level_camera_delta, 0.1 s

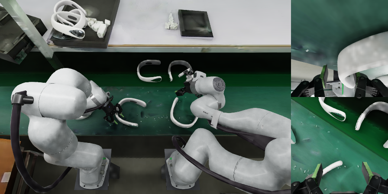R 238 936 542, -32 85 43, 80 -1 60, 87. L -185 1081 376, 47 81 -35, 62 -1 79, 57. Camera 1116, 0 89 46, 100 0 0

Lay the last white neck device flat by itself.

R500500500500500500501 L503506499499501501458
